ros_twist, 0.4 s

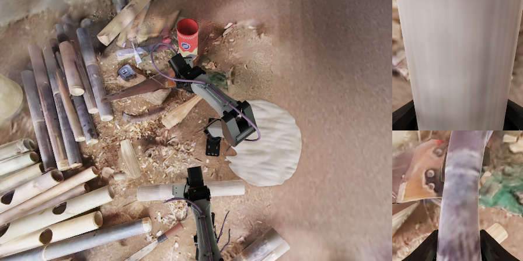R 162 -466 157, 12 -51 -85, -98 -21 -1, 32. L 77 41 46, 14 0 -99, 16 -99 2, 67. Camera 68 -5 940, 3 -26 -96, -99 -11 0

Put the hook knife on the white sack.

right_twist: {linear: {x: -0.243, y: -0.092, z: -0.008}, angular: {x: 0.11, y: -0.04, z: -1.42}}
right_gripper: {position: 0.000}
left_twist: {linear: {x: 0.000, y: -0.001, z: 0.018}, angular: {x: 0.00, y: 0.01, z: -0.01}}
left_gripper: {position: 0.089}
